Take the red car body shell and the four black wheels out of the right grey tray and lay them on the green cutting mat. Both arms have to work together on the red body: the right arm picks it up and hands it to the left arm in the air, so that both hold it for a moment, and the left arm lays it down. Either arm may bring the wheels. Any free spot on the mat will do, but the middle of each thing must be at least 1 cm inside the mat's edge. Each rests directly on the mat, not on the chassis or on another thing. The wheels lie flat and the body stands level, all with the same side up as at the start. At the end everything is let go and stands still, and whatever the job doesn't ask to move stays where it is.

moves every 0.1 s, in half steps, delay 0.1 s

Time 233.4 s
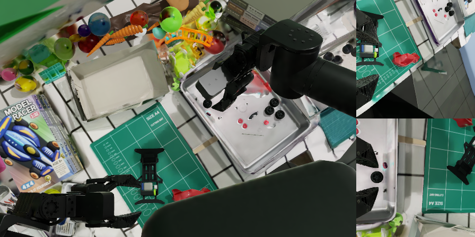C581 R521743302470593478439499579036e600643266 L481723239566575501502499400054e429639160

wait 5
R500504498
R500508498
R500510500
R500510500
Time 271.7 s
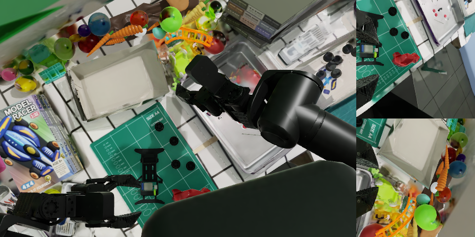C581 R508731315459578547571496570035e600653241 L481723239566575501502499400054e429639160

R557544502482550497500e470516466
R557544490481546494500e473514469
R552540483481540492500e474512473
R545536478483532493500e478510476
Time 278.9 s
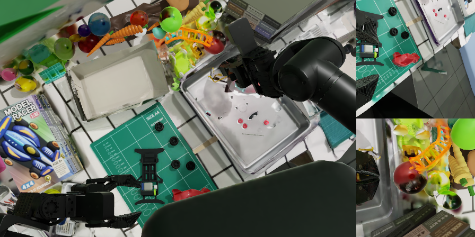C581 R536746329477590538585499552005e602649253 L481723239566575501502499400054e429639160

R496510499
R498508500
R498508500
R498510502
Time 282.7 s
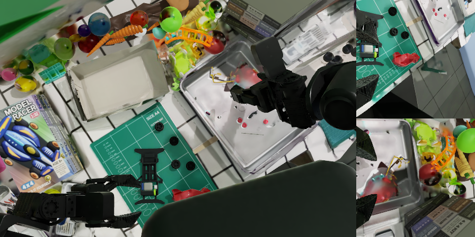C581 R545729312480589540589500546059e618644239 L481723239566575501502499400054e429639160

hold
hold
hold
hold
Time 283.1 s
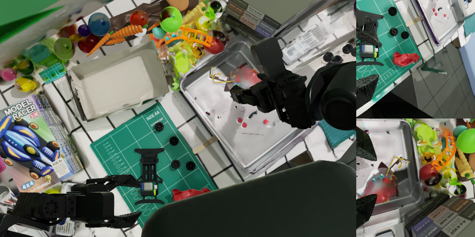C581 R545729312480589540589500546059e618644239 L481723239566575501502499400054e429639160

hold
hold
hold
hold
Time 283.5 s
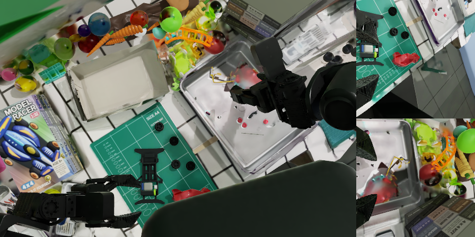C581 R545729312480589540589500546059e618644239 L481723239566575501502499400054e429639160

hold
hold
hold
hold
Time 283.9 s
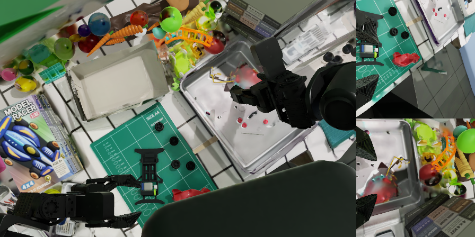C581 R545729312480589540589500546059e618644239 L481723239566575501502499400054e429639160

done
